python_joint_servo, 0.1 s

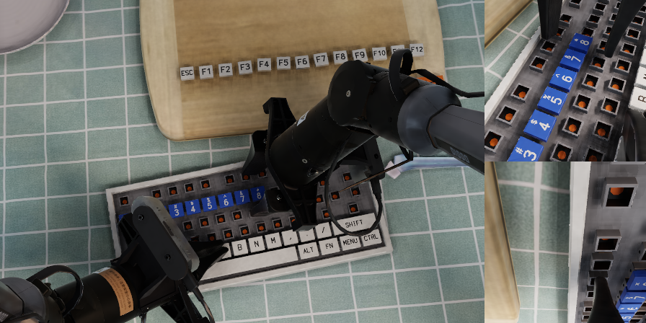R joints 37 118 -66 46 40 79, 269 -1 32, -10 48 -87, -99 -17 2, 43. L joints -42 106 -13 14 -56 1, 200 51 31, 43 -69 -58, -85 -53 0, 0. Camera 12 5 872, 33 1 -94, -3 -100 -3
right.servo_j([0.638, 2.056, -1.149, 0.801, 0.695, 1.380])
right.gripper.move(0.043)
left.servo_j([-0.724, 1.855, -0.229, 0.242, -0.969, 0.024])
left.gripper.move(0.000)

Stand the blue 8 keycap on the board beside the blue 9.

right.gripper.move(0.000)
left.servo_j([-0.726, 1.861, -0.226, 0.238, -0.946, 0.025])
